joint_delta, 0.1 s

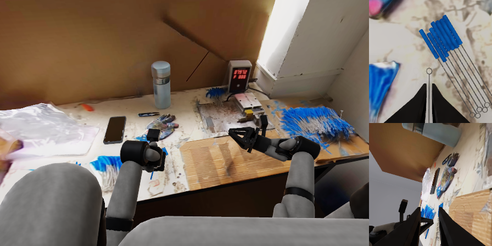R joints 8 -6 25 -102 6 74 -77, 529 -115 105, 51 86 -3, 26 -19 -95, 21. L joints 21 14 -4 -132 11 81 5, 442 177 23, 44 -4 -90, -10 -100 0, 6. Torso joints 640. Base. Camera 66 57 629, 70 1 -72, 1 -100 0

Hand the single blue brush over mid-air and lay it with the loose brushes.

R500500499500502500500501 L501500500500500489497495
